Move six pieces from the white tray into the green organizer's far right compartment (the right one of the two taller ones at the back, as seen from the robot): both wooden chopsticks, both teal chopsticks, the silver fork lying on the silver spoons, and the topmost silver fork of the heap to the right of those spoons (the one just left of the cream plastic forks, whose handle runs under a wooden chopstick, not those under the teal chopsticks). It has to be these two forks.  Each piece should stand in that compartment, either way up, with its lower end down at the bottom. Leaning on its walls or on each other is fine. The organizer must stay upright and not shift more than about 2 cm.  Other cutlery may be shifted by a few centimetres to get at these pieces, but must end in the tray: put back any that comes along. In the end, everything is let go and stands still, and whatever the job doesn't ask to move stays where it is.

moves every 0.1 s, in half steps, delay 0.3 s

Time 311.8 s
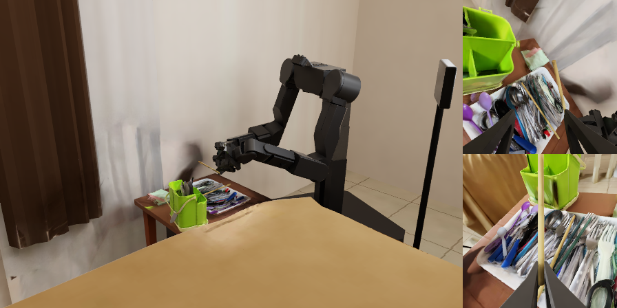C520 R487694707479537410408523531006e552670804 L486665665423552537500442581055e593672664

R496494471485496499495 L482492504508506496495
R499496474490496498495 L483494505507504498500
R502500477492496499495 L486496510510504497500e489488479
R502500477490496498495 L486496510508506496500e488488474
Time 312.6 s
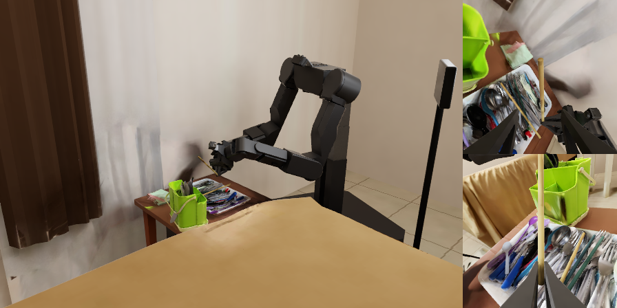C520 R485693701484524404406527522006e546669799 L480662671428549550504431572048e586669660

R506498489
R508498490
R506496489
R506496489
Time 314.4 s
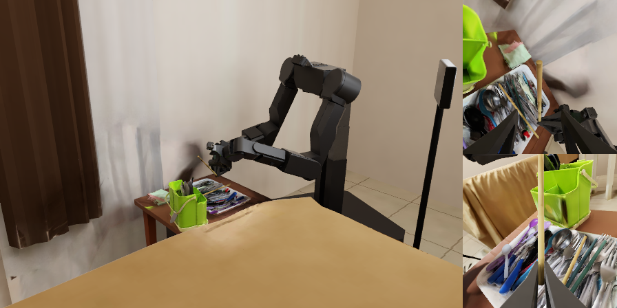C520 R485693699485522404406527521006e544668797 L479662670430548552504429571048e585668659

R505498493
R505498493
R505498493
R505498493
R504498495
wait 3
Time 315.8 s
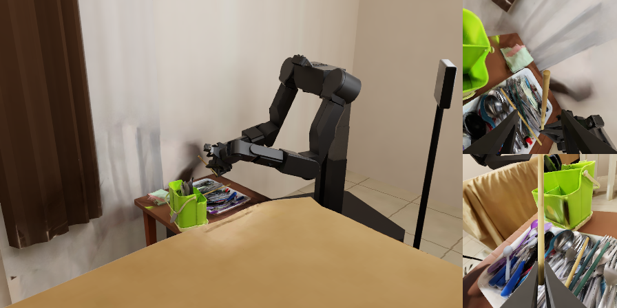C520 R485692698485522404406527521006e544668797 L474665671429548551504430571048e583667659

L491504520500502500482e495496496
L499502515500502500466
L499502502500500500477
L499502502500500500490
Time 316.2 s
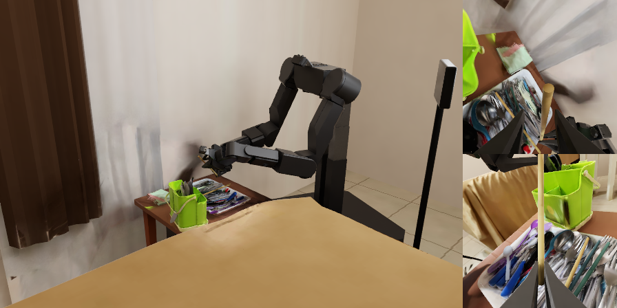C520 R485692698485522404406527521006e544668797 L471668675429548552504430571028e580666660

L501500503500500500495
L501500503500500500495
L501500503500500500495
R500500500498500499523
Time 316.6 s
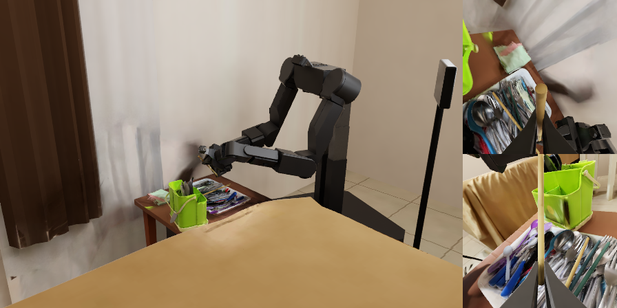C520 R485693698485522404406527521006e544668797 L471668676430548552504430571005e580666660

R500500500498500499523
R500502500500500500518
hold
hold
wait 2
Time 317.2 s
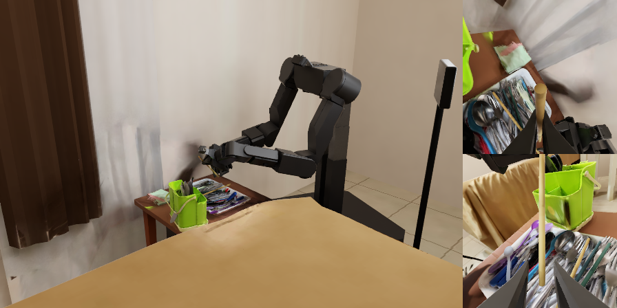C520 R485692698486521403406527520027e545669797 L471668676430549552503429571005e580666660

R507498528510506497500 L488480481489492502495
R513494556517512495500 L478460462478484502495
R520482550507508498500 L479452469481488506495
R515492540517510500500 L479436471479488509495
R509496527529518498500 L481442465472482507495
R521486518529518498500 L478432468469482508495
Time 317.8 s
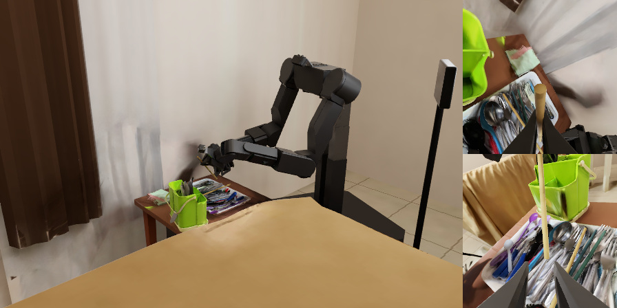C520 R488693702483529406408529526027e549670799 L469666672427553543498435576005e578665659

R529492515529516496500 L475420469469482510495
R525488507527516495500 L478422473469482508495
R520488509529518498500 L480428473469482508495
R523492508529518498500 L479430477471482509495
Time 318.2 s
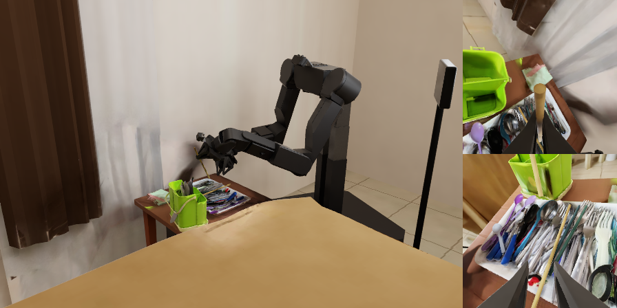C520 R489696709473550418413525543027e557672802 L465656665422558523489450586005e573662657

R527494508529518496500 L477432476472480507495
R528498506530516494500 L472434479470482506495e459462485
R528500504528516493500 L468438484472484507495e456458486
R525510507529518496500 L460454477471482504495
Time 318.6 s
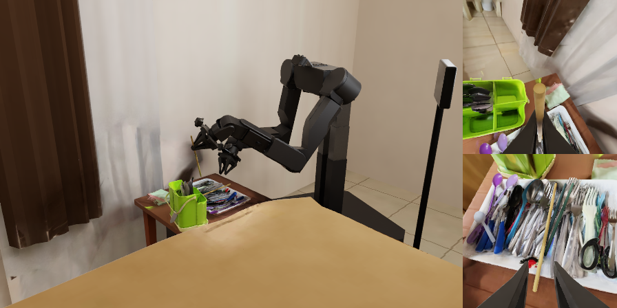C520 R491697713465569437422516561027e563674798 L461644658418557498476470592005e567656655

R526516503525514494500 L457476471474482501495
R524516498517508494500 L466490483484488498495
R511518498507504498500 L469500497490492498495
R507522498 L468504499489494500495
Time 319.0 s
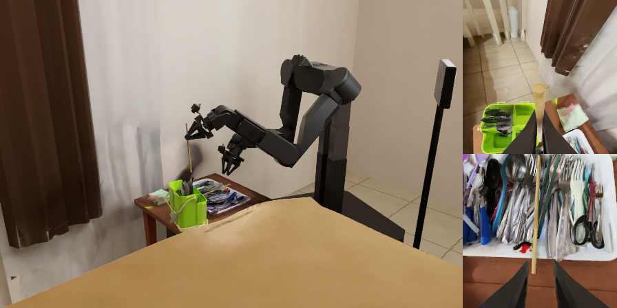C520 R495699715461583460432504573027e566676791 L454632652417550475465487593005e559649653

R508528503 L468506499492494499495
R509530503505500498500 L473504499492494499495
R508526503 L478500501494496500495
R508522501e495498507 L482500504496498500495e485482499
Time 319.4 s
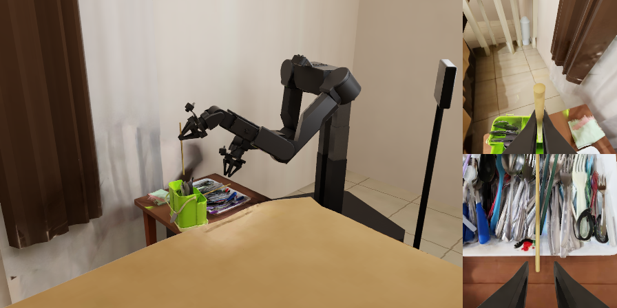C520 R496700714460584464434501575027e567677788 L449632649419547465459495591005e555645653

R508520501e495498509 L482500502496498500495e486480497
R506518502 L481500499494498498495
R501518509503500497500 L484500490494496498495
R501514509 L489502496
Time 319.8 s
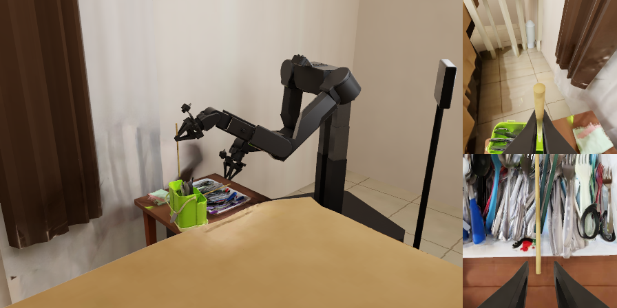C520 R497704714461585465434500575027e568677788 L445632648419545461456498590005e552643654

R499510508 L494500500
R500506506 L497498503
R500504506 L496496505
R500504506 L496494505
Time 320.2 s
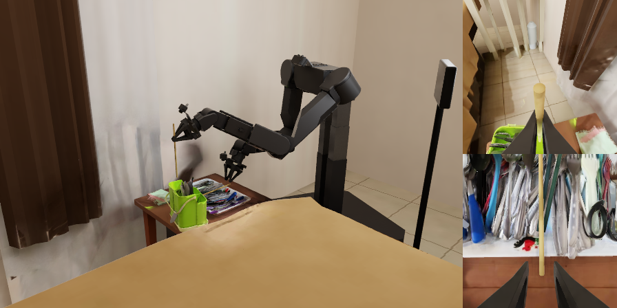C520 R497706713461586466434500575027e567677788 L443633647420545459455501589005e551640653

R500502506 L496494505
R500502506 L496494505
R500504506 L496496505
R500502506 L496496505
R500504506 L498496506
R500502506 L498496506
R500502506 L498496506
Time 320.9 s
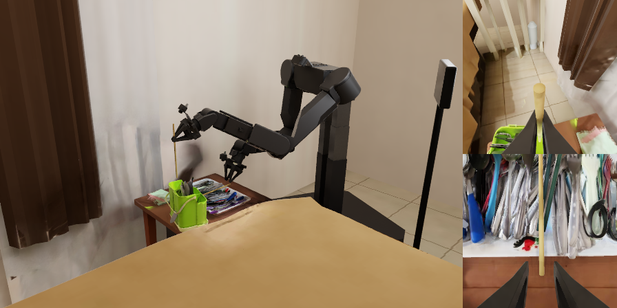C520 R497706713462586466434500575027e567677788 L443633646420545459454501589005e551640653

R500502506 L498496506
R500502506 L498496506
R500502506 L498496506
R500502506 L498498506
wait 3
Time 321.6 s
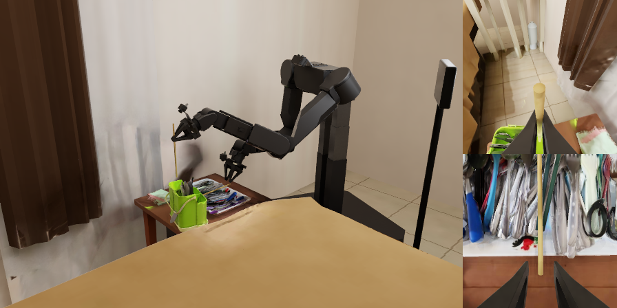C520 R497706714462586466434500575027e567677789 L443632647420544459455501589005e550640654

hold
R501508498 L498530499
R501514498 L498560499
R503516499502502501500 L502572501
R504518500 L506592502505498491495
R505518498 L502590501505498491495
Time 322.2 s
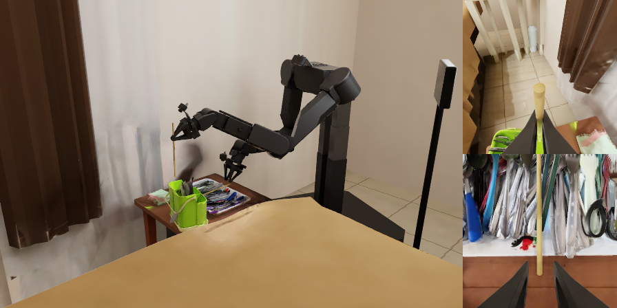C520 R497706714461586466434500575027e567677789 L442632647419541458455502589005e550641654

R504518500 L499576502505500491495
R504518501 L503580499503500491495
R504518501 L503586497503498491495
R504518500 L504584500505498491495
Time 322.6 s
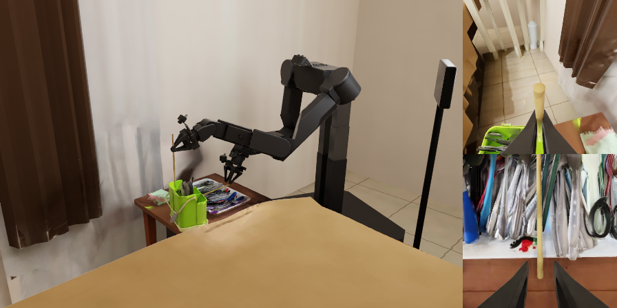C520 R497709714461586466435500576027e567677789 L441645648420543458455503589005e552644657

R506516500 L504586501506500489495e503506503
R504514501 L503586499505500491495e501502503
R504514501e496498505 L505574493499498491495
R504510500e494498504 L507564492503498492495
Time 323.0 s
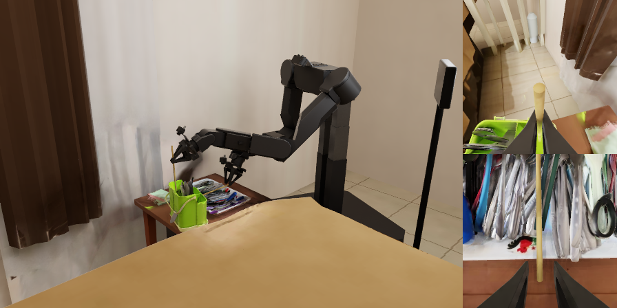C520 R497711714461586466435500576027e567677789 L441658648422546459455503589005e553646659

R502508501 L504554501
L505540504
L508530501
R498502499501500498473 L507518498503498497514
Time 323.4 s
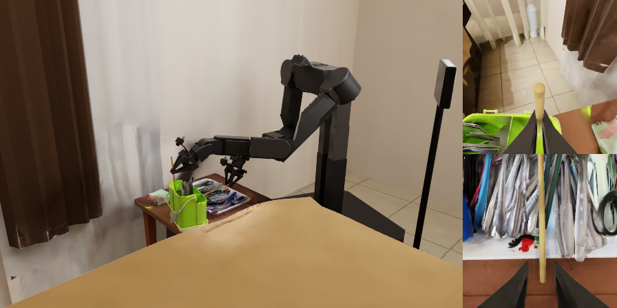C520 R498712714461586467435500576027e567676790 L440668647423548458455505589005e553646659

R498500499501500498473 L507514498503498499510
R497500501500500500486 L504512500503500499508
L504510501
L504508500
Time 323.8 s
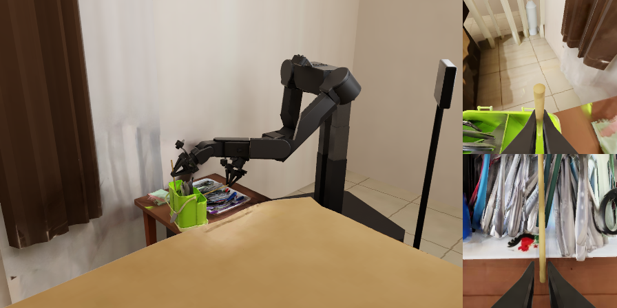C520 R498712714461586467435500576010e567676790 L440671648423549459455505589010e553646660

L504508500
R497490501497500501496 L526490510
R499480502495500502496 L548472520504502500500
R499472502492498504496 L556450527505506504500
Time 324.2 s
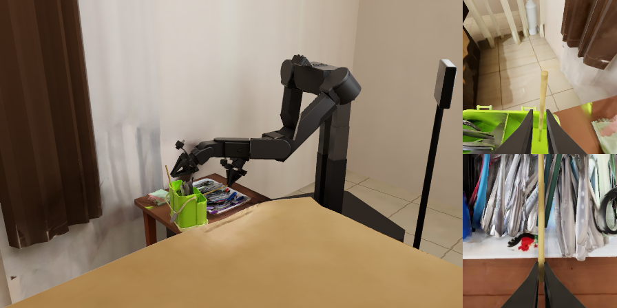C520 R498713714462586467435500576005e567676790 L440671648423549459455505589014e553647660

R501476503493500502496 L537454503500502506500
R506472507486494503496 L540454502510508508500
R512464507475484506496 L558468511525518503500e557522451
R505472517483490506496 L550476497518512504500e550518457
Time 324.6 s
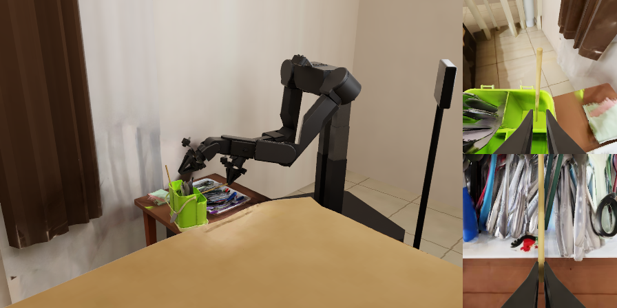C520 R497710713461585464434502575005e567676792 L448669653425554462456501590014e559652658

R496474516485492507496 L547476481512510502500
R500464496474486507496 L549480505525518501500
R494466493469482508496 L558470504530522505500
R484476496471484509496 L565478486530518500500
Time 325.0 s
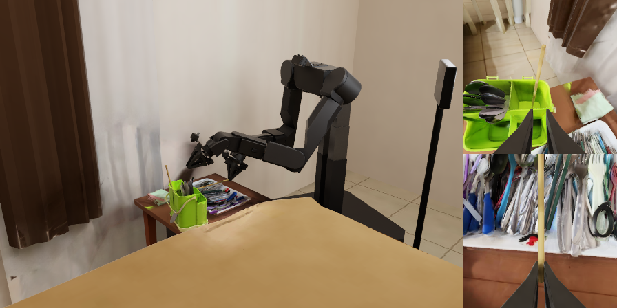C520 R499705714463578450428510568005e567675798 L457664654422558476464489593014e568655652

R475486487472484507496 L562478487529518502500
R467490475472484507496 L558476498531518503500
R452488474473486509496 L554486503530518500507
R455490473472484507496 L547490507527518501507
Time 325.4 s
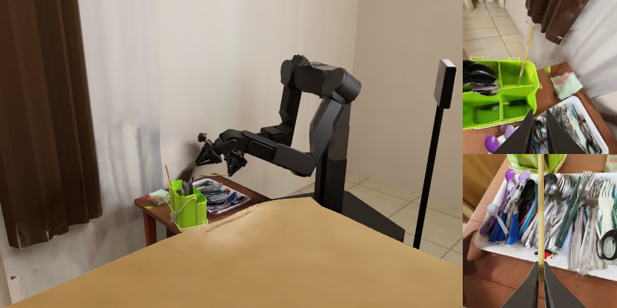C520 R499698711468562428418520554005e565673804 L466661658421561503479468592014e576659647

R461496473475484506496 L535498515527518501516
R463500478479488505496 L525506518524516498512
R475502482484490503496 L517510511516510497507
R480502484489492500496 L509510510513508499517
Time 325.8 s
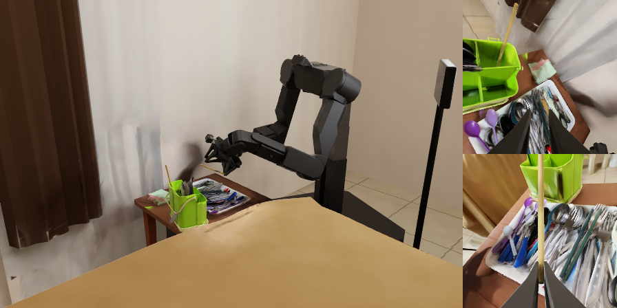C520 R493694704475541412411526537005e557671804 L475659662423556529493447584022e584661645

R483500487491494501496 L507516511514506497516
R483496487492496504496 L505520508510504495510
R485498488492496504496 L506516513510506497500
R488496487493494502496 L505514517511506498500
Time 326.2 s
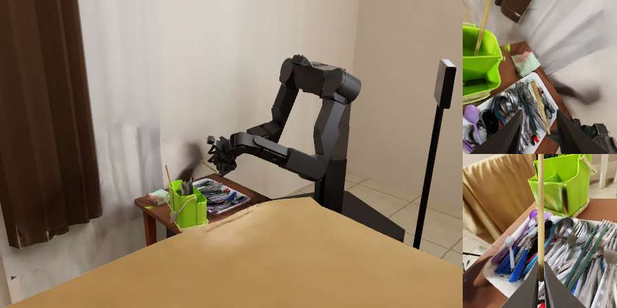C520 R489694701481530407408528528005e549669802 L478658666426552542501437578042e586663646

R487498489495494502496 L504514512511504498500
R488496487494496504496 L504514512510504497500
R491500490 L504510508505504498500
R496502492 L504508501
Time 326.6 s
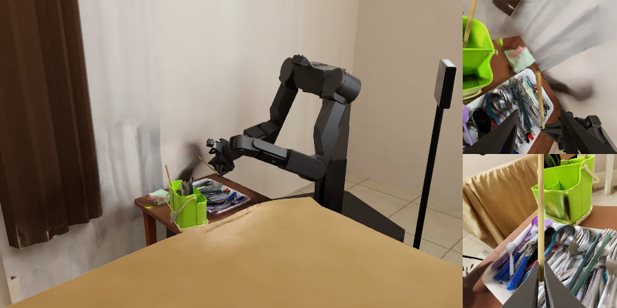C520 R487693700484523404407529523005e545668800 L478660669428549548503432574047e586663647

R498498493 L503506499
R499496491 L503504499
R499496491 L503504499
R499496491 L503504499
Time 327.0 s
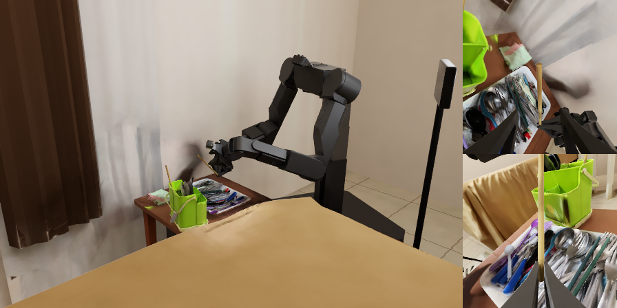C520 R486693699484521404407529521005e544667800 L478661670429549551504431572047e586663647

R499496491 L503502499
R499496491 L503504499
R498496495 L503502499
R498496495 L503504499
R501498496 L503502499
hold
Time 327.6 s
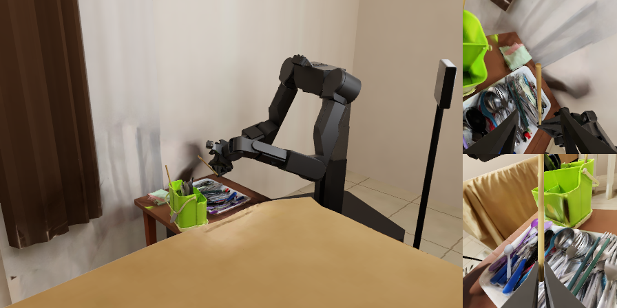C520 R486693699484522404406528521005e543667800 L478661670429549551504431572047e586663647

L503502499
R501500496 L503502499
hold
L503504499
L503504499
R501498496 L503504499
hold
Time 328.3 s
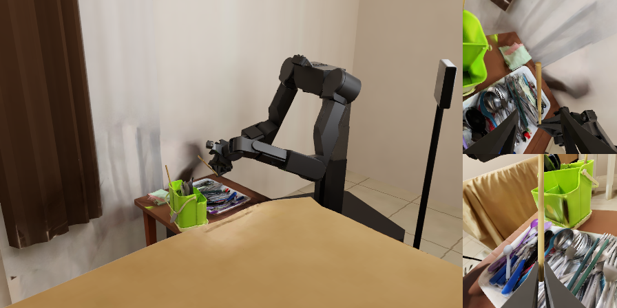C520 R485693699484522404406527521005e543667800 L478661670429548551504430572047e586663647

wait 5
L479516516
L457528531
L456530537
L465514532500502500495
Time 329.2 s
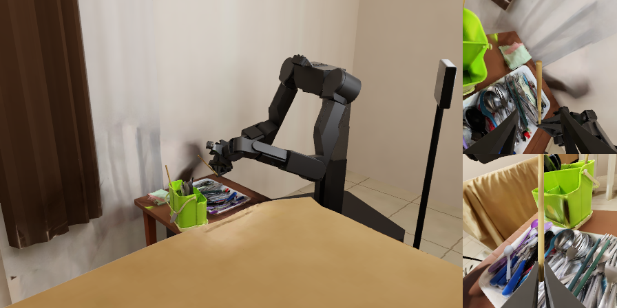C520 R486693699485522404406528521005e543667799 L478662670429548551504430571047e586664648

L473506516497500501494
L481504510497500501479
L487498512497502501483
L490494509497500501466
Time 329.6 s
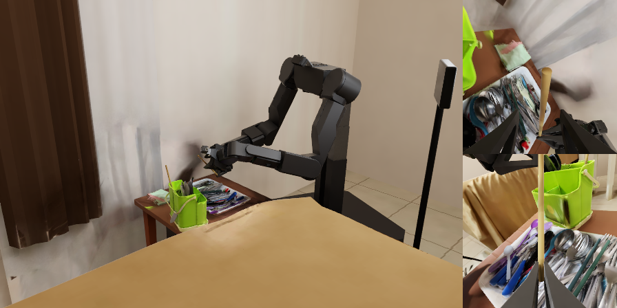C520 R486693699485522404406528521005e543667799 L472668675430548552503429570044e582664651

L492492505497500501476
L493492506497500501489
L492490504497500503495
L494492504497500503495
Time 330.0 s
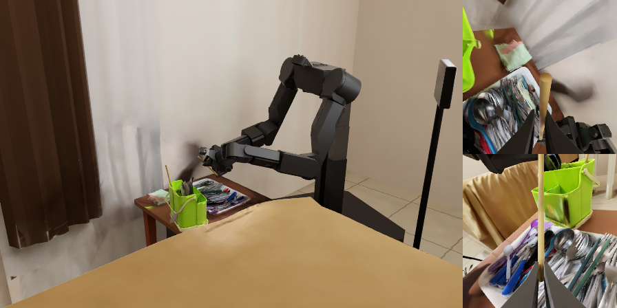C520 R486693698485522404406528521005e543667799 L471669676430549552503429570008e581663651

L492490504497502503495
R499500502500500500516 L494490504
R500500500500500500516 L493492502
R499500502500500500513 L495492502
L493492502
L493492502
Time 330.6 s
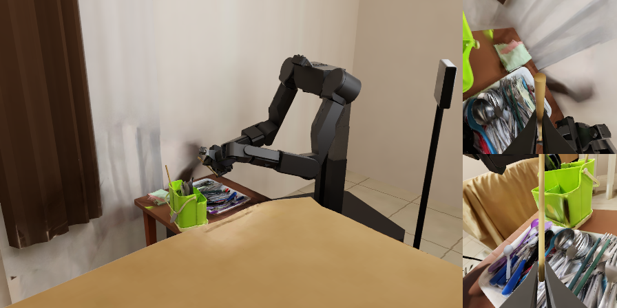C520 R486693698485522404406528521013e543667799 L471669676430549552503429570005e581663652

L495492502
L495492502
R499498521508504496500 L483470483488492504495
R500496540515508493500 L473450462477484504495
R503486537508508496500 L476442472480490508495
R505506521517512494500 L477428476476490513495
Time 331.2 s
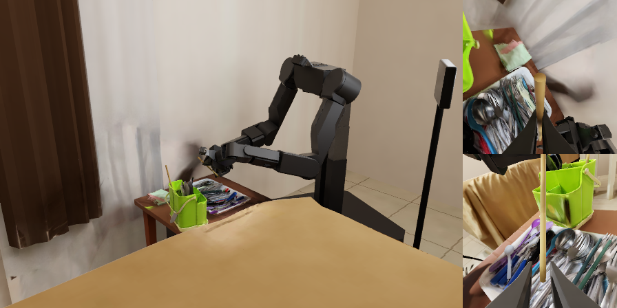C520 R486693699485524404406528521020e543667800 L471670675430550551501430571005e581663651

R501516498528516489500 L478436466469482508495
R503500480526516488500 L478424466469482510495
R507496469524514487500 L475410469468482512495
R504500472526514488500 L477414470466482511495
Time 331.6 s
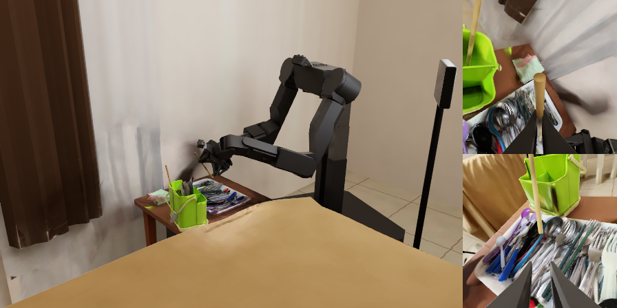C520 R483694704479538410410528533020e546668801 L467663669425556535493441580005e577660650

R498504476528516489500 L477420475467484509495
R494498470527516491500 L477422475467484509495
R494492464526514493500 L478422473469482510495
R494494464527514491500 L474428473469482508495
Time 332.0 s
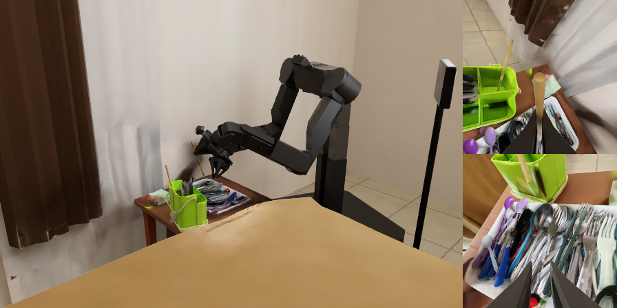C520 R482697701473559424418527550020e548670794 L463651661419558510482459589005e571656648

R495498468528514489500 L468432476468482507495
R495502468528514489500 L458442474468482507495
R494510470530516488500 L451460478471482504495
R497518473528514487500 L437482481473482503495
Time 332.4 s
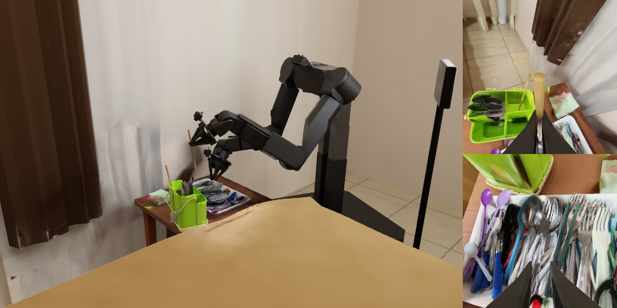C520 R480697696469576442427520565020e546670783 L459638654417554486470478593005e564649646

R499518474525510490500 L432494483476484502495
R497518484522510491500 L442504485481488499495
R498528482526512488500e461472460 L466504494488494498495
R496536482528514487500e455464454 L488498498494498498495
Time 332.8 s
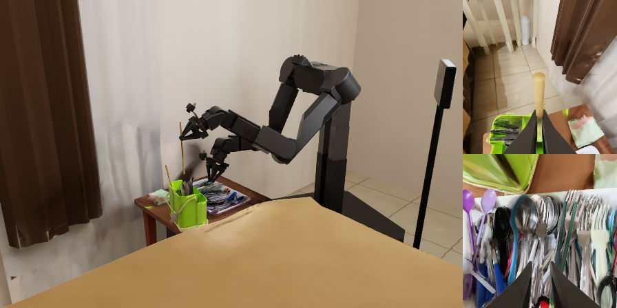C520 R478697691470587462436511576020e541668771 L449632648419546465458495591005e555642647

R497528484520506492500 L494490504
R505530491508502495500 L495484507
R509536503506500496500 L495484507
R510536508506500496500e491496507 L495484507
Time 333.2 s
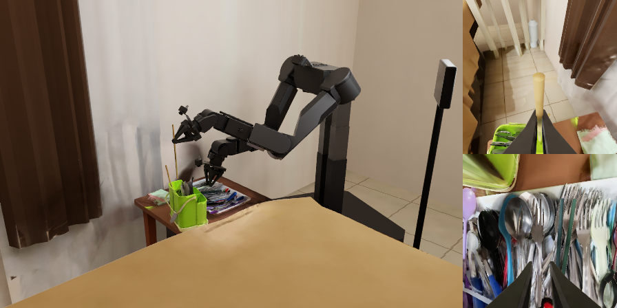C520 R476701688472594479444502583020e534663763 L444634646421546459454501589005e551638650

R509530503e489494507 L495484507
R502524505 L496484505
R493522514 L496486505
R498524512 L496490505
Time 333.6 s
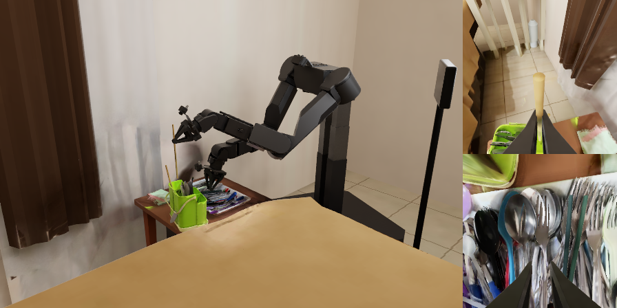C520 R478705686474595481444502583020e533661761 L444634646421545459454501589005e551638650

R501522509 L498492506
R501516509e488494508 L498494506
R502510507e488494508 L499494504
R496506511 L498494506
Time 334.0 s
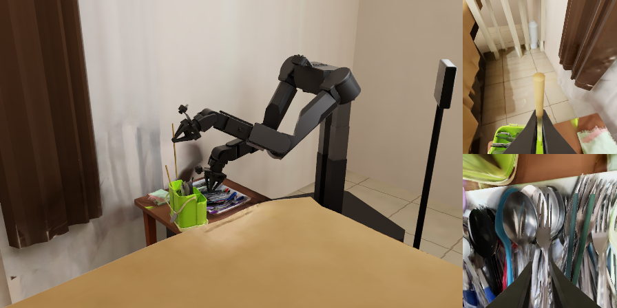C520 R477708687473595482444500583020e532661761 L443633646421545459454501589005e551638650

R496506511 L499494504
R498508510 L498494506
R499506508 L498494506
R500506506 L498494506
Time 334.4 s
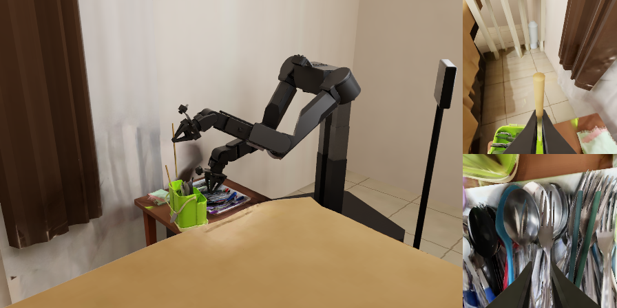C520 R478709686475595481444501583020e531660761 L443633646421545459454501589005e551638650

R501504503 L498494506
L499494504
R501504503 L499494504
L499494502
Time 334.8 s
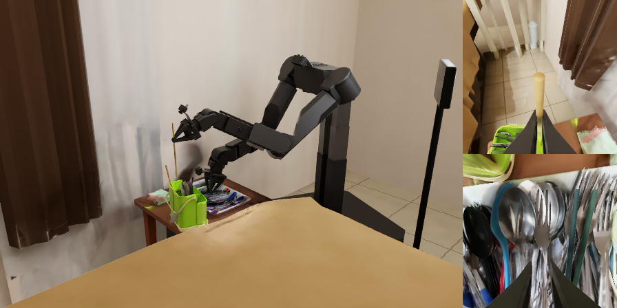C520 R477709687474595482444501583020e531660762 L443633646421545459454501589005e550638650

L499494502
L499494502
hold
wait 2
R502506501 L498530499
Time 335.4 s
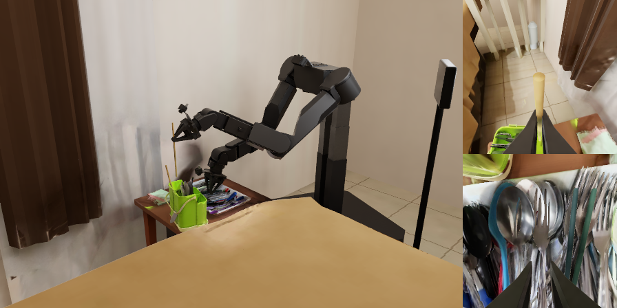C520 R477710688474595482444500583020e531660762 L443633646421544459454501589005e550638650

R501510503 L498560499
R501512503 L500574500
R500512504 L505598498506498489496
R503512503 L504594495506498489496
R503512503e489494507 L503578497505498491496
R502512501501498498500e487492506 L503584497503498491496
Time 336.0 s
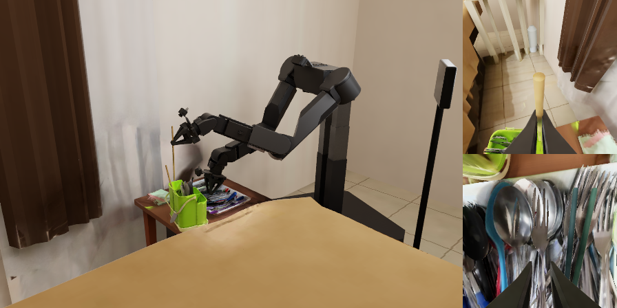C520 R477711688474595482445500583020e531660762 L442638647419541458455502589005e551640651

R493508506505496504500 L501590498503500491496
R489498500 L503586497506498489496
R494498500 L508590496506498489496
R496502499 L503590497503498491496
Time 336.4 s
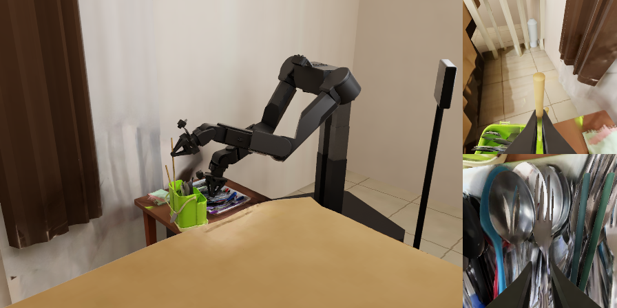C520 R478714688476595482444501583020e530660763 L441650647420544458455503589005e552643654

R496502499 L505586498504498489496
Re487490501 L510576497505498491496
Re487490501 L510562495504498495496
R496500505 L510546495504498495496
